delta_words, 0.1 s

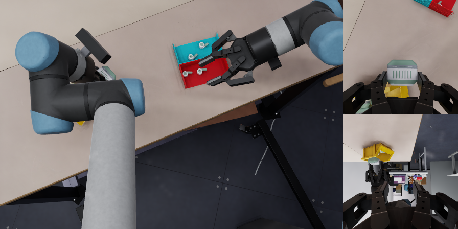R 92 748 286, -87 38 -32, 35 0 -94, 43. L -192 854 309, 23 96 16, 67 -3 -74, 51. Camera 980, 0 97 23, 100 0 0

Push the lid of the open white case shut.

R right 0 open 1 L left 84 down 1 near 17 tipnear 8 ccw 5 tipleft 10 close 17
